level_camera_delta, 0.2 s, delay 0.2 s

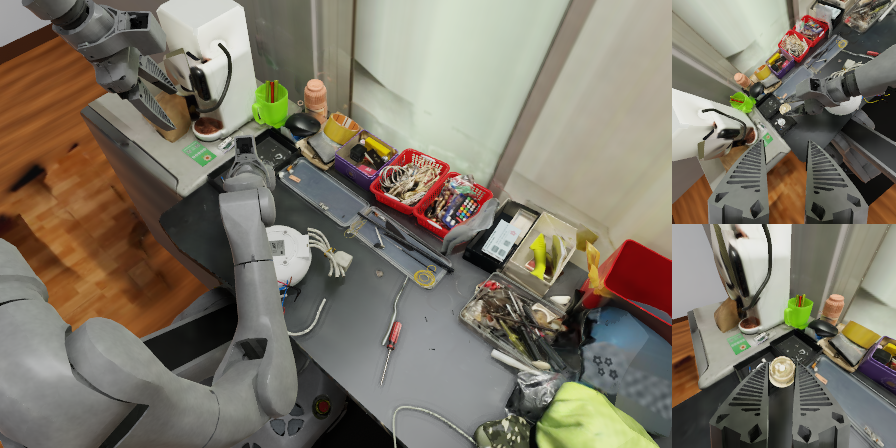R -194 856 747, -12 62 77, 99 1 15, 45. L -318 615 685, 25 94 23, 9 22 -97, 75. Camera 955, 1 83 56, 100 -1 0

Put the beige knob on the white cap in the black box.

R459513524498479498495 L500500500500500500501
